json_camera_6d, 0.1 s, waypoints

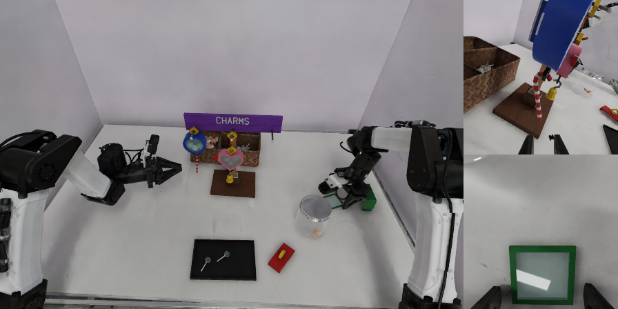R 353 144 864, -25 78 57, -33 -62 71, 69. L -168 41 810, 97 -12 23, 26 36 -90, 16. Camera 691, 2 -74 -67
{"right": {"position": [0.353, 0.144, 0.864], "rotation": [-0.909, 0.006, -0.416, -0.329, -0.622, 0.711], "gripper": 0.069}, "left": {"position": [-0.168, 0.041, 0.810], "rotation": [-0.027, -0.927, -0.375, 0.258, 0.356, -0.898], "gripper": 0.016}}

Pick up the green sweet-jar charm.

{"right": {"position": [0.357, 0.122, 0.849], "rotation": [-0.908, 0.005, -0.419, -0.331, -0.621, 0.710], "gripper": 0.069}, "left": {"position": [-0.168, 0.041, 0.810], "rotation": [-0.028, -0.927, -0.375, 0.261, 0.355, -0.898], "gripper": 0.017}}
